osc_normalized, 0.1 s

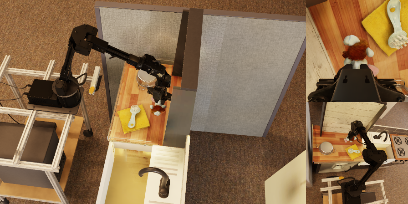R 360 -3 76, 2 -1 -100, -97 26 -2, 12. Camera 449 -798 1209, -8 57 -82, 99 15 0

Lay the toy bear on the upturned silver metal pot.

[-0.020, 0.059, 0.012, 0.001, -0.001, -0.015, 1.00]
